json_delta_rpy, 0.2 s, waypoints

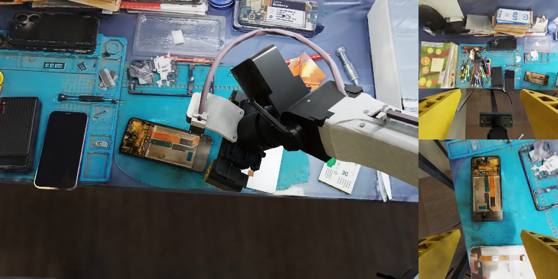R 250 -45 56, 12 47 -88, 97 -25 0, 94. L 273 356 310, 46 0 -89, 1 -100 1, 94. Camera 2 0 702, 37 -4 -93, 2 -100 5

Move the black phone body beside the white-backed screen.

{"right": {"position": {"x": -3.1, "y": 2.3, "z": -1.1}, "rotation": {"roll": 0.4, "pitch": 0.3, "yaw": 0.9}}, "left": {"position": {"x": 0.0, "y": 0.0, "z": 0.1}}}
